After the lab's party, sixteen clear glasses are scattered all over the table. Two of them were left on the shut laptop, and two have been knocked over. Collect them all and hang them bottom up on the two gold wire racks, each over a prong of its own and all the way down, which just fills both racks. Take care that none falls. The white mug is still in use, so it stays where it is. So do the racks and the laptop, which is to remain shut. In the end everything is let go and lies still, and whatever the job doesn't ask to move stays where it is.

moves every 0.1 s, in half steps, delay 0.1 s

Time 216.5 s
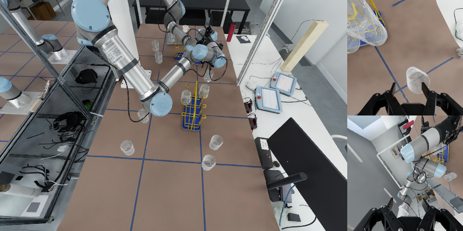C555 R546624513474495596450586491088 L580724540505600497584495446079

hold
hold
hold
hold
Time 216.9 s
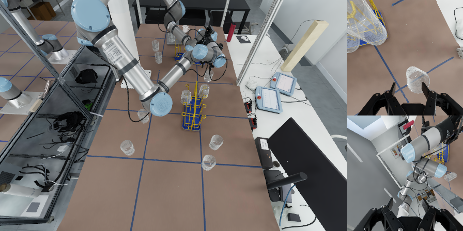C555 R546624513474495596450586491088 L580724540504600497584495446079

hold
L500512500498500499460
L500524500498500499460
L500536500500500500460
L500544503
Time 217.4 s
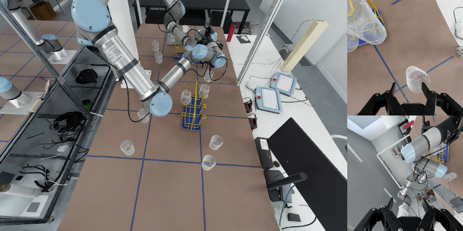C555 R546624513474495596450586491088 L580724539505600497584494445079

L501546506500500500462
L502542501500500500477
L501534498500500500491
L500524500500500500461
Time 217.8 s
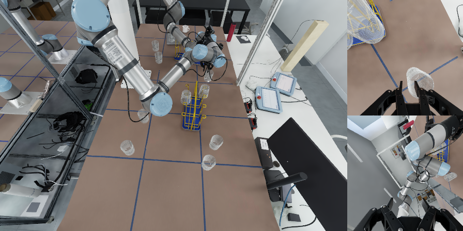C555 R546624513474495596450586491088 L580730539505600497584494445037

L500514500500500500467
L500506500500500500470
L500500500500500500470
L500486500500500500481
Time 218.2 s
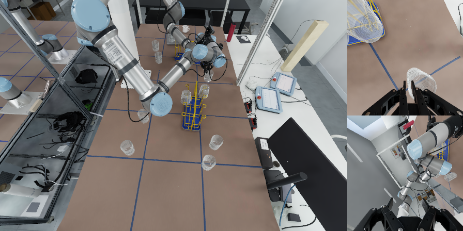C555 R546624513474495596450586491088 L580732539505600497584494445020

L500474500500500500495
L500464500500500500495
L502454501500500500495
L504450505
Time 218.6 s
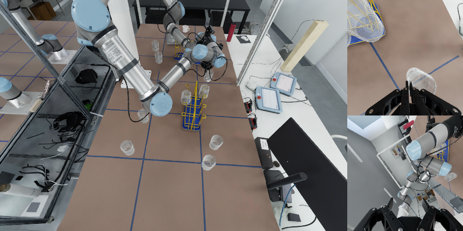C555 R546624513474495596450586491088 L579730539505600497583494445006

L502452507
L502464507
L502476507
L504486508
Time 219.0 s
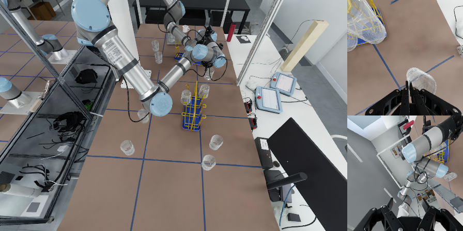C555 R546624513474495596450586491088 L579725538505600497583494445006

L504492508
L504496508
L502498507
L502500504
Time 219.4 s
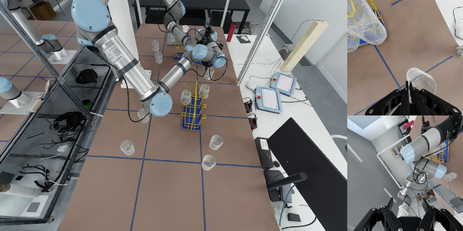C555 R546624513474495596450586491088 L580724539505600497583494445006

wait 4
L501500498
L503496492495502496495
L508490483490506490495
L512480474482512484495
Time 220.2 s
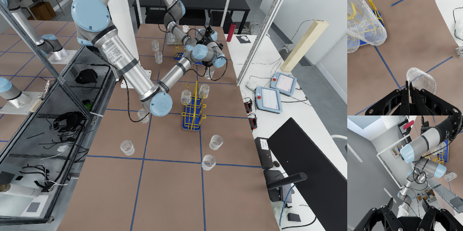C555 R546624513474495596450586491088 L580723539505600496583494445006

L515466464474518475495
L515452454466522469495
L511436446460526464495
L505416441450530459495
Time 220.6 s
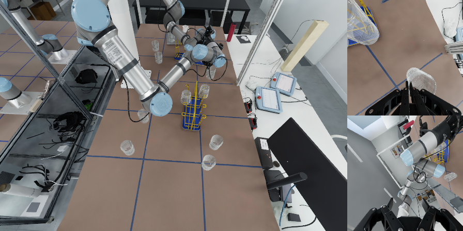C555 R546624513474495596450586491088 L582720536513598486579481441006

L495396438446532456495
L482372438441534452495
L467350442436536449495
L448328450432536448495
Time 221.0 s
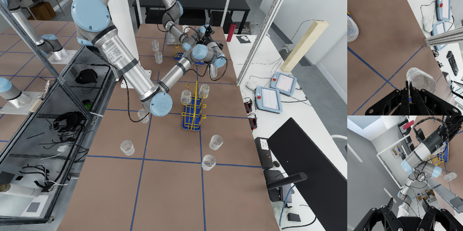C555 R546624513474495596450586491088 L583709529527589463565455439006

L429310461427536447495
L411294475426536448495
L393284491426536448495
L380278509427536451495
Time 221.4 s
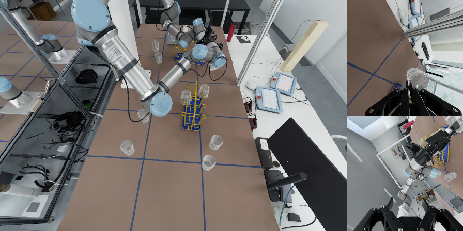C555 R546624513474495596450586491088 L576687523537567435543426448006

L368278525427534454495
L361284540430532456495
L360294551432530460495
L364310559438528465495
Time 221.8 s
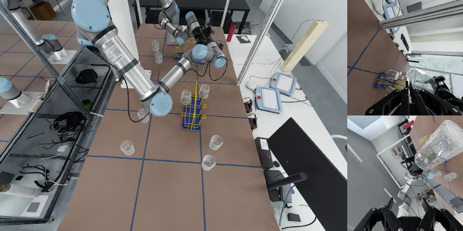C555 R546624513474495596450586491088 L562661525536537414520407469006

L371332563445524470495
L387356562454522475495
L406386554462518481495
L430416542473512487495
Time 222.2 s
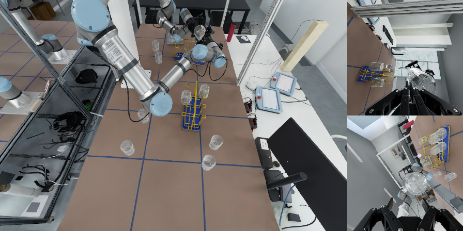C555 R546624513474495596450586491088 L547640532530511405505401490006

L454446528482508491495
L472468517489504494495
L484484508495502496495
L490492503
